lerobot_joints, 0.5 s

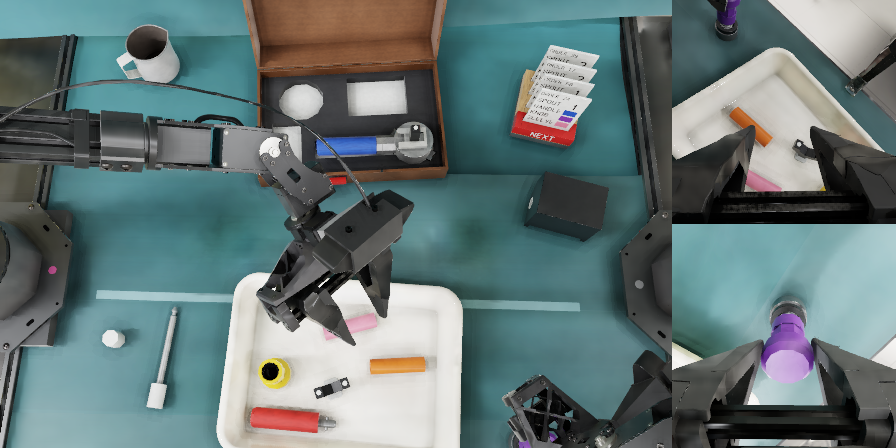R joints 40 0 32 0 59 -174, -196 -232 84, 4 -3 -100, -83 -55 -2, 37. L joints 9 14 10 -61 55 80, -74 -26 177, -66 -46 -60, -68 70 22, 41. Camera -159 -11 792, 30 3 -95, 2 -100 -2
{"right_j1.pos": 39.8, "right_j2.pos": -0.2, "right_j3.pos": 32.4, "right_j4.pos": -0.1, "right_j5.pos": 59.1, "right_j6.pos": -174.5, "right_grip.pos": 53, "left_j1.pos": 8.7, "left_j2.pos": 14.4, "left_j3.pos": 10.3, "left_j4.pos": -61.2, "left_j5.pos": 55.1, "left_j6.pos": 80.4, "left_grip.pos": 59}

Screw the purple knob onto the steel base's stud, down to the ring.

{"right_j1.pos": 39.8, "right_j2.pos": 0.5, "right_j3.pos": 32.1, "right_j4.pos": -0.1, "right_j5.pos": 58.5, "right_j6.pos": -174.0, "right_grip.pos": 0, "left_j1.pos": 8.7, "left_j2.pos": 14.4, "left_j3.pos": 10.3, "left_j4.pos": -61.2, "left_j5.pos": 55.1, "left_j6.pos": 80.4, "left_grip.pos": 59}
